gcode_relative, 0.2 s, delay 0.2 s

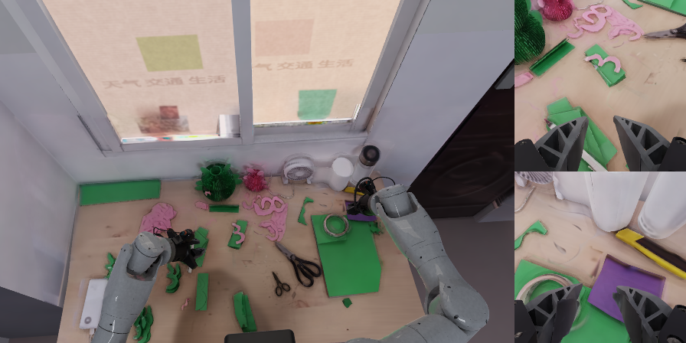R 516 -375 80, 40 17 -90, 29 -96 -5, 38. L 402 173 101, 31 -50 -81, -83 -56 2, 26. Camera 20 5 1246, 50 -3 -87, -6 -100 0

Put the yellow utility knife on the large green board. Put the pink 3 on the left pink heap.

T1 G91 G1 X5.8 Y-10.9 Z-0.8 A1.2 B1.4 C-8.0 S40.1
T2 G91 G1 X6.0 Y-15.2 Z-2.6 A2.8 B1.5 C-7.6 S26.0
